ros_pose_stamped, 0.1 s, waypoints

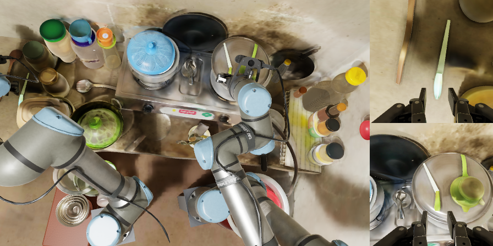R 420 -331 386, 57 -22 -79, -40 -92 -4, 35. L 635 535 77, 0 -1 -100, -12 -99 1, 38. Camera 76 9 1203, 25 -16 -96, -21 -97 11
right_pose: {position: {x: 0.4203, y: -0.3314, z: 0.3856}, orientation: {x: 0.925, y: -0.200, z: 0.319, w: 0.048}}
right_gripper: {position: 0.0345}
left_pose: {position: {x: 0.6350, y: 0.5347, z: 0.0767}, orientation: {x: 0.998, y: -0.059, z: 0.001, w: 0.004}}
left_gripper: {position: 0.0384}

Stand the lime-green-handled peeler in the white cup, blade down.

right_pose: {position: {x: 0.4338, y: -0.3379, z: 0.3780}, orientation: {x: 0.919, y: -0.182, z: 0.342, w: 0.069}}
right_gripper: {position: 0.0339}
left_pose: {position: {x: 0.6353, y: 0.5343, z: 0.0776}, orientation: {x: 0.998, y: -0.059, z: 0.001, w: 0.003}}
